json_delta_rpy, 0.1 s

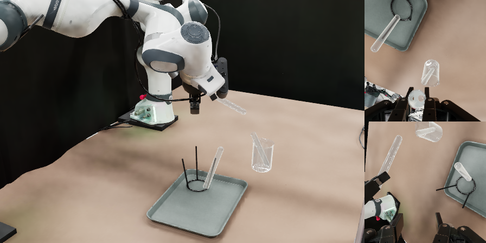R 427 40 332, -27 58 -77, 34 -69 -64, 53. L 413 210 307, 48 19 -86, -53 84 -11, 21. Camera 954 -1038 767, -43 82 -38, 88 47 0

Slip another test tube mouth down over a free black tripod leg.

{"right": {"position": {"x": -2.9, "y": 6.3, "z": 6.7}, "rotation": {"roll": 2.1, "pitch": 2.2, "yaw": 1.4}}, "left": {"position": {"x": -12.7, "y": -5.8, "z": 4.0}, "rotation": {"roll": 1.3, "pitch": -2.9, "yaw": -2.5}, "grip": 0.00}}
